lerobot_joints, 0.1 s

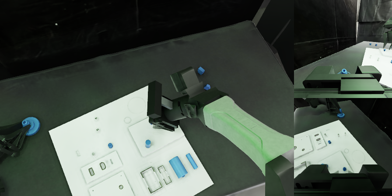R joints 9 108 73 -29 -38 -51, 398 -111 47, 25 66 -70, 93 -36 0, 32. L joints 22 139 72 66 72 2, 522 289 31, 65 -76 0, -76 -65 -1, 19. Camera 166 9 772, 40 -15 -90, -32 -95 1
{"right_j1.pos": 8.5, "right_j2.pos": 107.9, "right_j3.pos": 72.9, "right_j4.pos": -28.5, "right_j5.pos": -38.1, "right_j6.pos": -51.4, "right_grip.pos": 43, "left_j1.pos": 22.4, "left_j2.pos": 139.0, "left_j3.pos": 72.2, "left_j4.pos": 65.9, "left_j5.pos": 71.9, "left_j6.pos": 1.6, "left_grip.pos": 26}

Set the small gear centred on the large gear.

{"right_j1.pos": 9.2, "right_j2.pos": 109.5, "right_j3.pos": 74.2, "right_j4.pos": -27.9, "right_j5.pos": -37.8, "right_j6.pos": -50.8, "right_grip.pos": 43, "left_j1.pos": 22.0, "left_j2.pos": 139.1, "left_j3.pos": 72.4, "left_j4.pos": 64.3, "left_j5.pos": 71.5, "left_j6.pos": 2.0, "left_grip.pos": 21}
